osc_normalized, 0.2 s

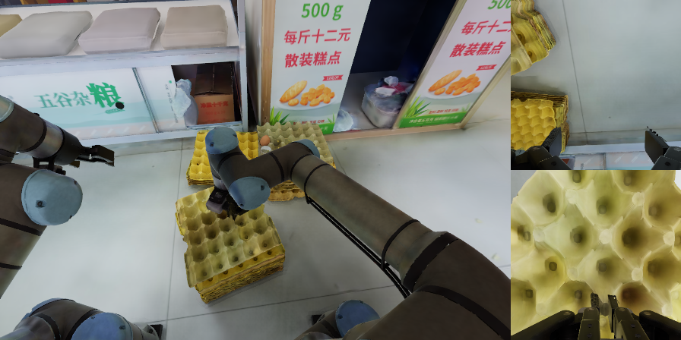R 319 3 237, 0 0 -100, 43 90 0, 12. L 379 360 428, 47 -1 -88, 0 100 -1, 87. Camera -110 -49 920, 67 -3 -74, -5 -100 0

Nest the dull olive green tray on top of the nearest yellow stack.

[-0.002, -0.004, -0.007, 0.000, 0.000, 0.000, 1.00, 0.000, 0.000, 0.000, 0.000, 0.000, 0.000, -0.99]
